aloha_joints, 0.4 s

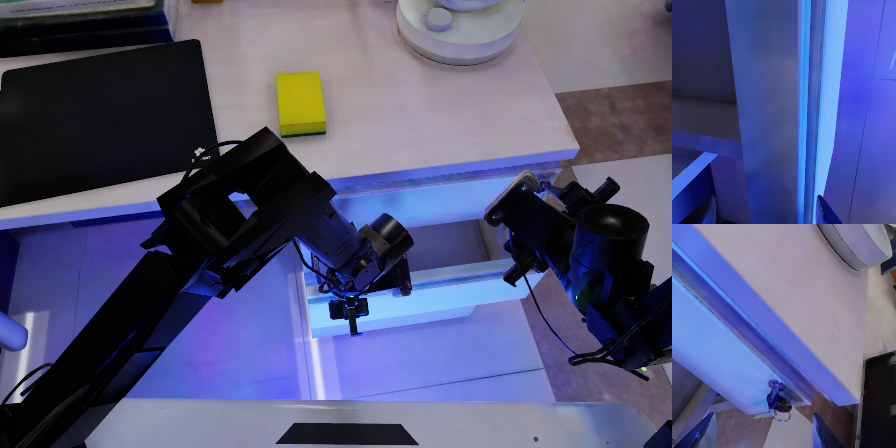R joints 13 100 12 63 7 -46, 342 -240 21, 89 9 -45, 41 -60 69, 45. L joints -49 151 81 -9 -18 35, 318 13 -199, 31 7 -95, -94 -15 -31, 46. Camera -35 18 616, 50 1 -87, 1 -100 0
[-0.853, 2.644, 1.418, -0.165, -0.306, 0.610, 0.52, 0.233, 1.750, 0.212, 1.097, 0.130, -0.802, 0.52]

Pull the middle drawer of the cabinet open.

[-0.903, 2.644, 1.381, -0.202, -0.227, 0.539, 0.51, 0.257, 1.934, 0.284, 1.191, 0.124, -1.032, 0.51]
